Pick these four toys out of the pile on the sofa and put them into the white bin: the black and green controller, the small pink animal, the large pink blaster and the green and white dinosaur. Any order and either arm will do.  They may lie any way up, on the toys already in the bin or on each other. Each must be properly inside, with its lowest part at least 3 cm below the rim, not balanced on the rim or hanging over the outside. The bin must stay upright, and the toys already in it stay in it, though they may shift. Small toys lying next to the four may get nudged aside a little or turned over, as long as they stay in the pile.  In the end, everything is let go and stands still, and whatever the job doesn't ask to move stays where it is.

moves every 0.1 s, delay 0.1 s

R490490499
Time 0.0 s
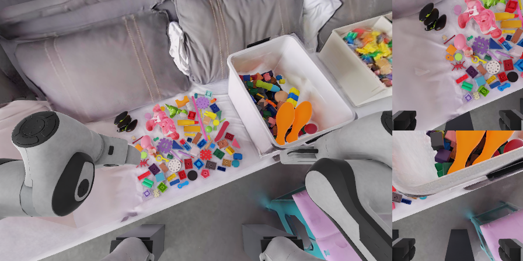C570 R585643276500600500600500500078e589555162 L434641274499600500600501499079e437555158

R481480498500498500500 L499500500
R471477496 L498500499
R469484494500498500500 L497500499
R467494495 L495499498
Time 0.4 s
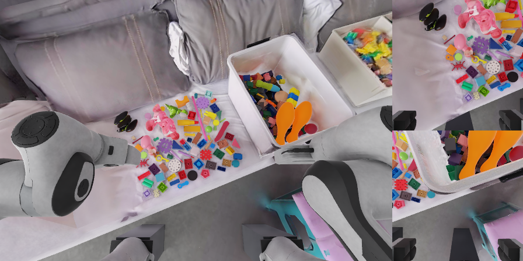C570 R577636275500600500600500503078e590556160 L434641274499600500600501499079e437555158

R466497495500498500500 L495499498
R467498495 L494499497
R467498496499498500500 L494499497
R466500499 L492499496
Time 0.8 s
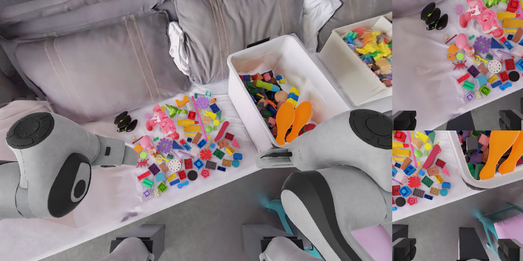C570 R563634272501600501600499506078e590556160 L432641274499600500600501499079e437556157

R465502502500498500500 L491499496
R466505506500497500500 L491499496
R467506508 L491498496
R469508512500498500500 L490498495
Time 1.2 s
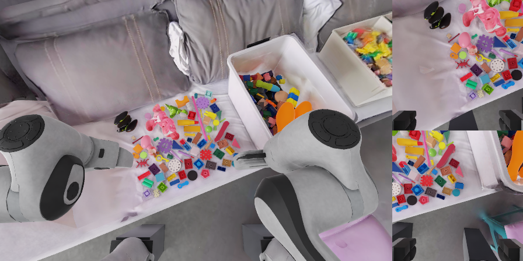C570 R547636273501600500599499510078e589554167 L429641272499600500600501499079e437557155

R469509513 L489498495
R470511514500498500500 L488499495
R470511515 L488499495
R471511517500499500500 L488499494
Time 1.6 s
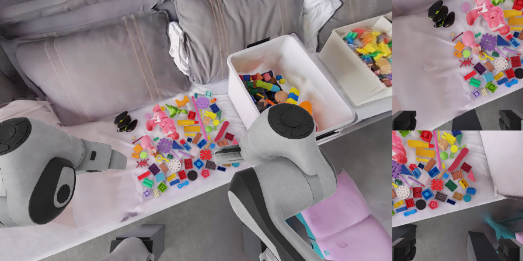C570 R536640278501600500599499513078e586551177 L425640270499600500600501499079e438557154

R472512517500498500500 L488498494
R473513518 L488498494
R474513519500499500500 L487498495
R474513520500498500500 L487498494
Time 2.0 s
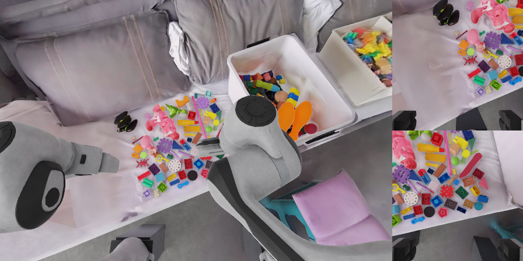C570 R522646285500600500599500516078e581549192 L419639268499600500600501499079e438559152

R475513520 L487498494
R475514520501499499500 L487498494
R475514520501498499500 L487498494
R474514520 L487498494
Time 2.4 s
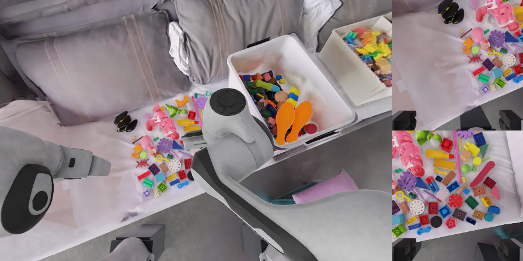C570 R513651292500600500598499518078e577550205 L415639266499600500600501499079e439559150

R475514521500498500500 L487498494
R475514520 L487499494
R474514519500498500500 L488499494
R474513519 L488498495
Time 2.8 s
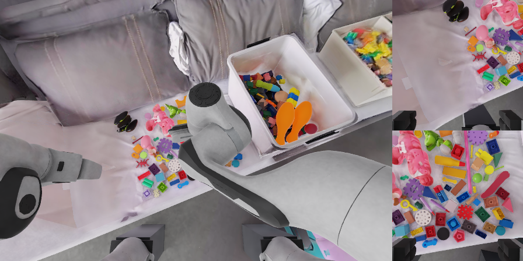C570 R501657301500600500598500522078e572555221 L409638263499600500600501499079e440560149

R474514520500498500500 L489498495
R475514520 L489498495
R475514520500498499500 L489498495
R475513520 L489498495
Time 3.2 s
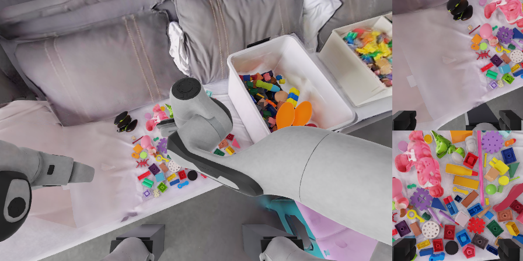C570 R492663308500600500597500524078e568560232 L405638262499600500600501499079e440561148

R474513520500499499500 L490498496
R475514520500498500500 L492498496
R475514520 L492498496
R475515520500498499500 L492498496
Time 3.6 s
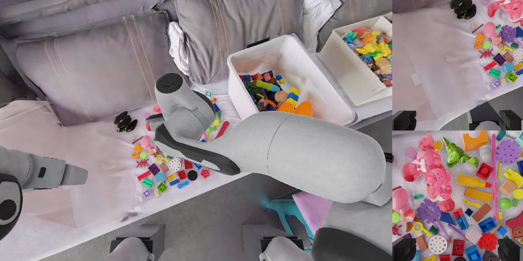C570 R480669316500600500596500527078e561570243 L401637260499600500600501499079e441561148

R475515520 L492498497
R475517519500498499500 L494498497
R478520518 L495499498
R488512511 L497499498
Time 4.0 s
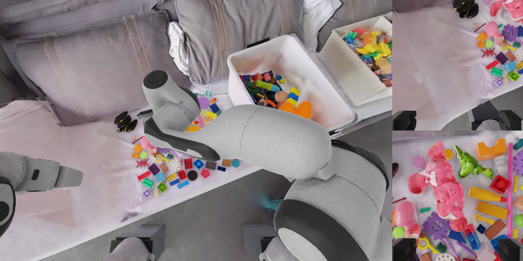C570 R469677323500600500596500529078e554580250 L399637259499600500600501499079e441561148

R491513508501498500500 L497499499
R492513507 L498499499
R489519508 L497499499
R493513506 L498500499
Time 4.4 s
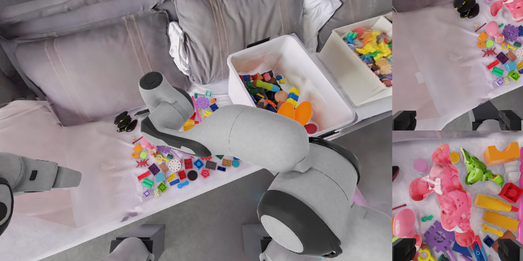C570 R466683326500600501595500531078e551587253 L398636259499600500600501499079e441561147

R497507504500499500500 L498499499
R499507502
R499511502
R498510503501499500500
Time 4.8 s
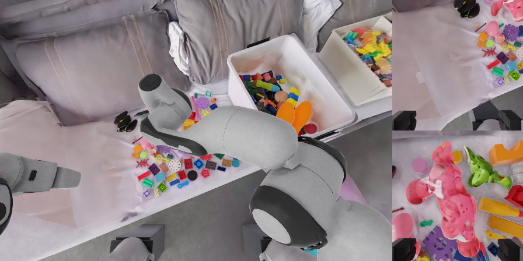C570 R465687327500600500595500532078e549590255 L398636259499600500600501499079e441561147

R498507502
R498507501
R499509502
R499508503500499499500
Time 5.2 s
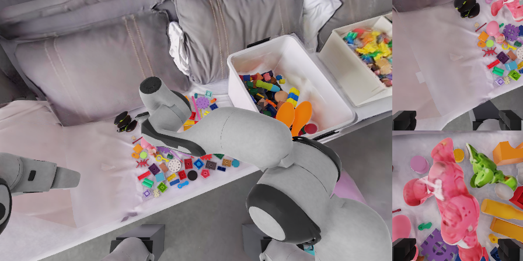C570 R464689327500600501595500532078e548592255 L398636259499600500600501499079e441561147

R499504502
Le495501498
Le495501498
hold
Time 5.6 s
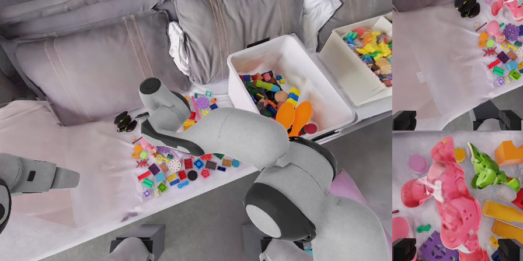C570 R464690327501600501594499533078e548594256 L397636258499600500600501499079e441561147

hold
hold
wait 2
R501512501
R502524501500500501500
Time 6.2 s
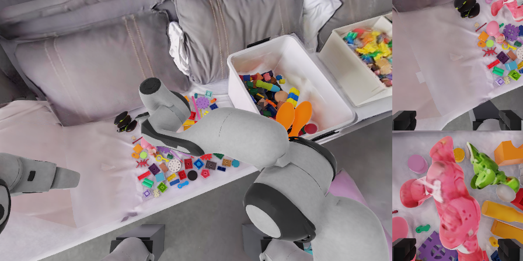C570 R464691327501600501594499533078e548594256 L398636258499600500600501499079e440562147

R500529502
R500523501
R499514501
R499507500
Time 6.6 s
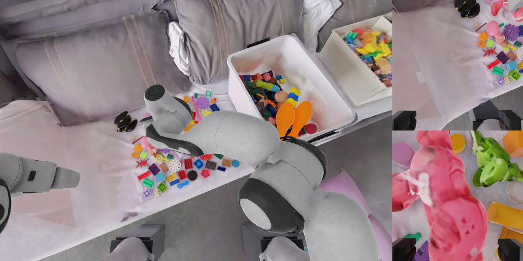C570 R465701328500600500594500533078e546599258 L398636258499600500600501499079e440562147

R499507501
R499508501
R499509501
R499509500
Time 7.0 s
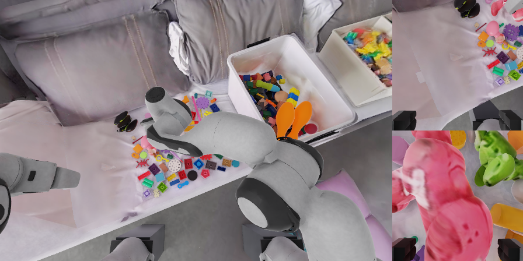C570 R465705328500600500594500534078e546601258 L398636258499600500600501499079e440562147

R500506500
R500507500
R500508501
R499505501
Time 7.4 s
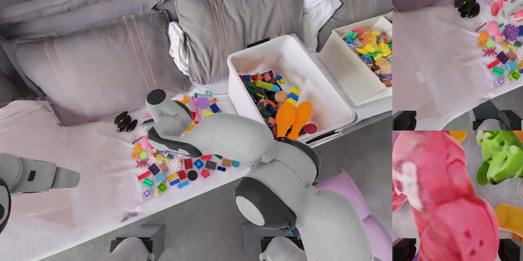C570 R465707328500600500594499534078e545602259 L398636258499600500600501499079e440562147

hold
hold
hold
hold
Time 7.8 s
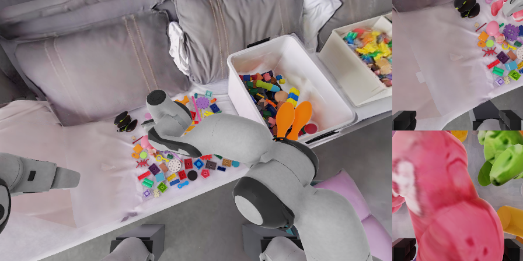C570 R464708328500600501594500534078e545603259 L398636258499600500600501499079e440562147

R500500499500500500460
R500500499500500500460
R500500500500500500460
R500500500500500500460
R500500500500500500460
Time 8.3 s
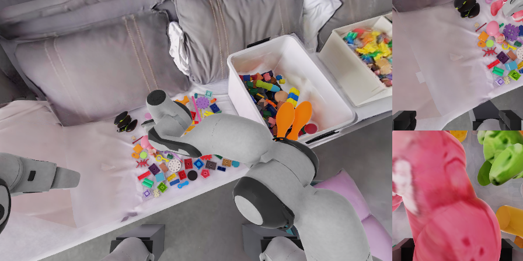C570 R464708328500600501594500533067e545603259 L398636258499600500600501499079e440562147

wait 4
R500485500
R500471500
R504452501
R508447501
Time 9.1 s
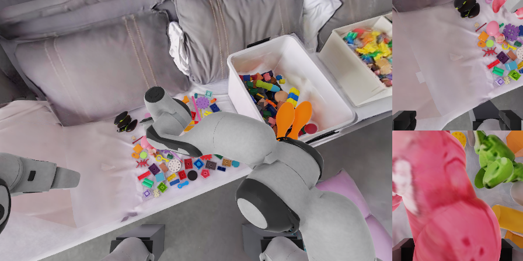C570 R464700328501600501594499533067e546599257 L398636258499600500600501499079e440562147

R515448504499507500490
R519451505499515501490
R525453507500517500490
R529454508500517500490
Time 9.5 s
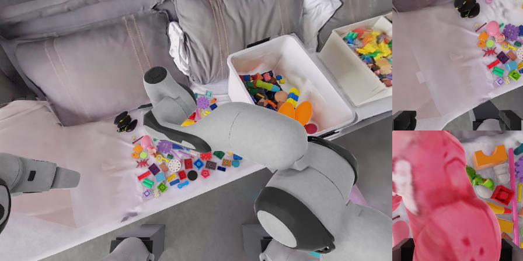C570 R472675331501600501599499516067e553584252 L398636258499600500600501499079e440562147

R530454509500518500490
R530454509500518501490
R530455508499517500490
R529455508499517500490
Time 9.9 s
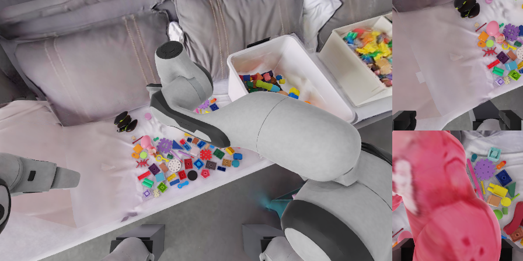C570 R484658335501600501600499491067e559575247 L398636258499600500600501499079e440562147

R530457510500517500490
R531459511500517501490
R531467510499516501490
R530472511499515500490
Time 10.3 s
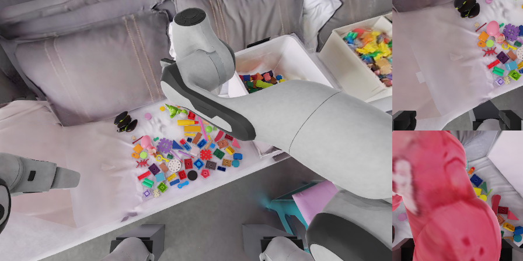C570 R497640340501600501594500466067e565568243 L398636258499600500600501499079e440562147

R528479510500514500490
R526482509500513500490
R527485509500512501490
R528487510500512501490
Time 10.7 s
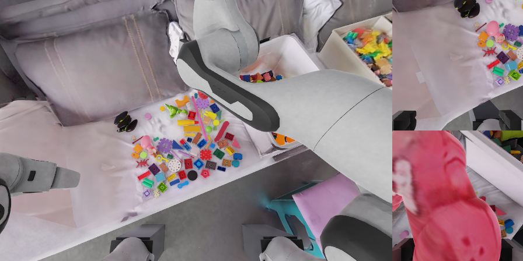C570 R511631345501600501583499444067e569565241 L398636258499600500600501499079e440562147

R530490510500512501490
R530492509499512500490
R529495510499511500490
R530496511500511500490
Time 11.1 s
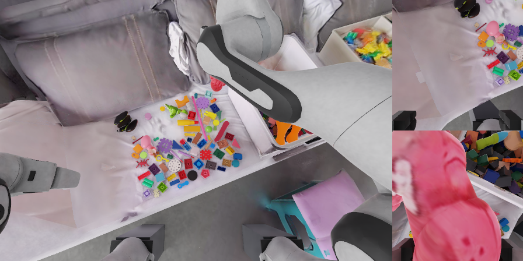C570 R524628350502600500571499430067e572564240 L398636258499600500600501499079e440562147

R531498511500511501490
R530499510500511501490
R530501511500510501490
R530502511500510500490
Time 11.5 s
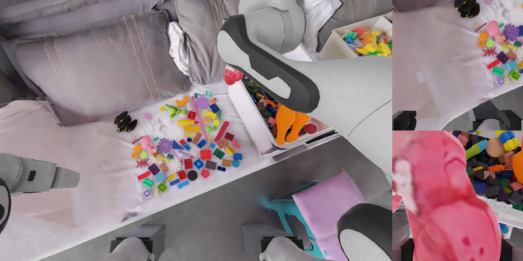C570 R536628354501600500560499420067e575564241 L398636258499600500600501499079e440562147

R529503511500511500490
R529503512500510501490
R529503512501510501490
R530505512500511500490
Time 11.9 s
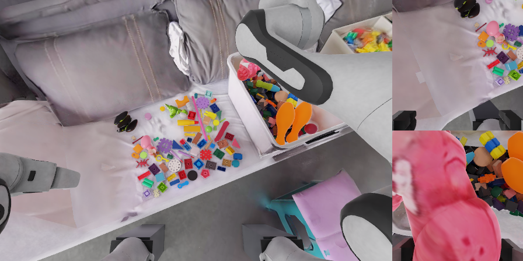C570 R551630360501600500544499410067e578565243 L398636258499600500600501499079e440562147

R528509511500512500490
R526512512500513501490
R525516511501511501490
R523520510500510500490
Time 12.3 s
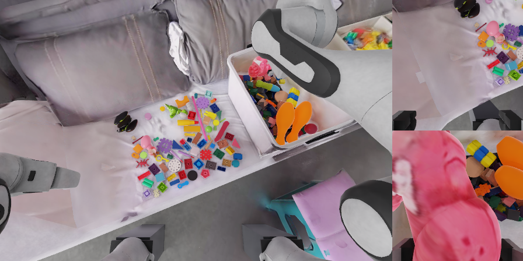C570 R562634364501600499529499404067e580566246 L398636258499600500600501499079e440562147

R516526507500505500490
R513528507
R509530505
R506531503
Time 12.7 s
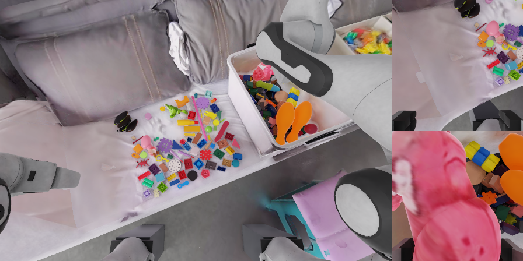C570 R569646367502600499522499403067e581569249 L398636258499600500600501499079e440562147

R501518502
R500515502
R500514501
R500521501
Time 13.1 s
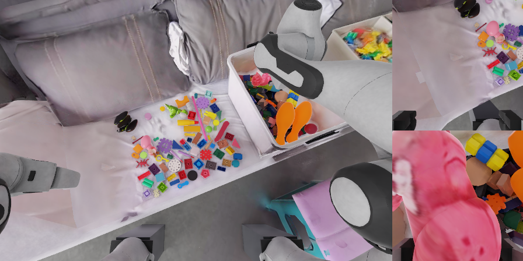C570 R570655367502600499522499403067e581571251 L398636258499600500600501499079e440562147

R500514502
R500507502
R500505501
R500509500
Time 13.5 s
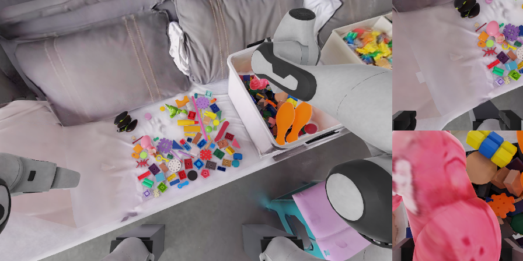C570 R570661367502600499522499403067e581573253 L398636258499600500600501499079e440562147

R500509501
R500506501
R499506502
R499507502
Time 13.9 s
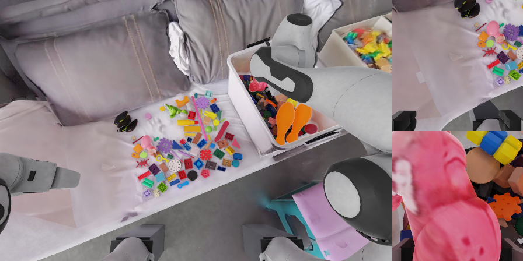C570 R570664367502600499522499403067e581574254 L398636258499600500600501499079e440562147

R500507501
R500503501
hold
R500498501
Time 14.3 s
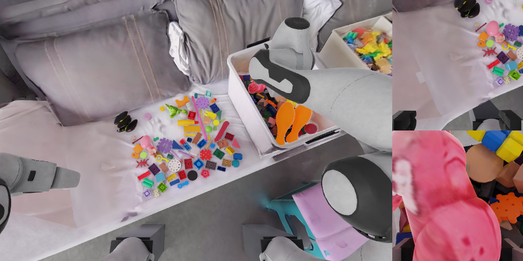C570 R570667367502600499522499403067e581574254 L398636258499600500600501499079e440562147

R500498501
R500498501
hold
hold
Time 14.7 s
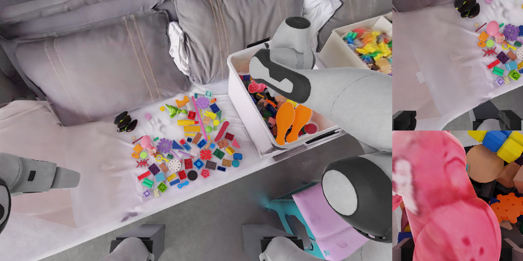C570 R570666367501600499523499403067e581574254 L398636258499600500600501499079e440562147

hold
R500503500
R500506500
R500508500
R500508501
R499507501
R499508501
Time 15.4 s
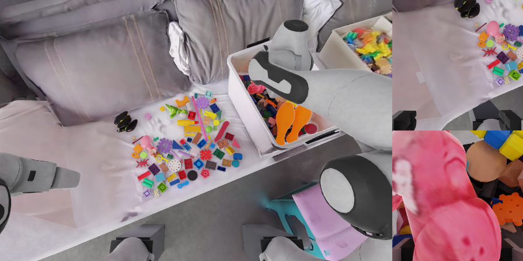C570 R570669367501600499523499403067e581575255 L398636258499600500600501499079e440562147

R500508500
R500508500
R500507500
R500509500
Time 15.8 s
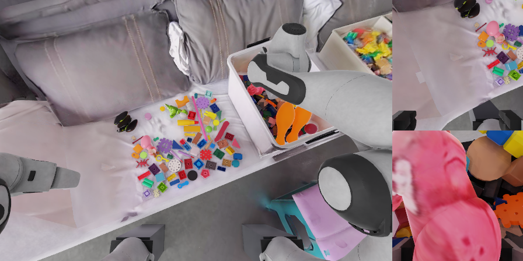C570 R570671367501600499523499403067e581576256 L398636258499600500600501499079e440562147

R500500500
R500500500
hold
hold
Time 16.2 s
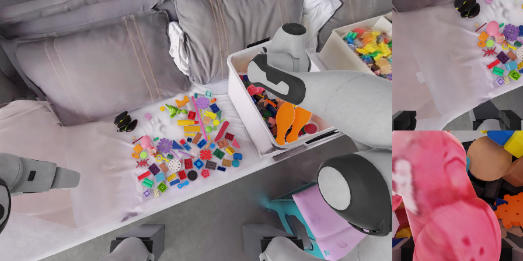C570 R570671367501600499523499403067e581576256 L398636258499600500600501499079e440562147

hold
R500501500500500500514
R500501500500500500512
R500501500500500500512
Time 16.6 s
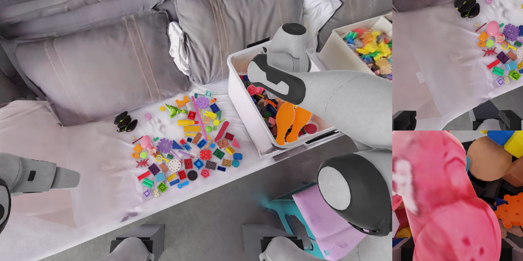C570 R570672367501600499523499403073e581576256 L398636258499600500600501499079e440562147

R500501500500500500505
hold
hold
hold
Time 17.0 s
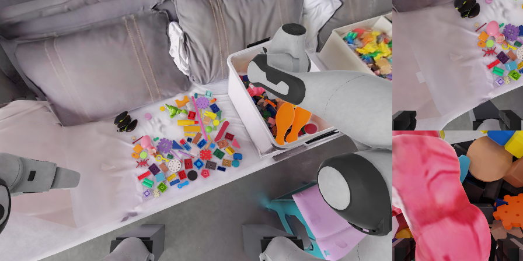C570 R570672367501600499523499403077e581576255 L398636258499600500600501499079e440562147

R500486500
R500472500
R499454498
R498449498
R489450497
